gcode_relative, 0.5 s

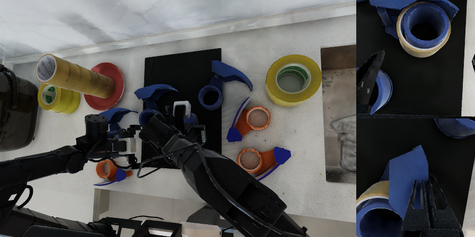R 336 -26 67, 43 -1 -90, -3 -100 0, 3. L 274 100 106, 3 -76 -65, -100 -5 1, 100. Camera 277 -211 719, 12 34 -93, -3 -94 -34

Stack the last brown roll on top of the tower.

T1 G91 G1 X0.0 Y0.0 Z0.0 A0.1 B0.0 C0.1 S0.0
T2 G91 G1 X-2.0 Y-10.1 Z-11.7 A-0.1 B0.3 C-0.7 S101.0
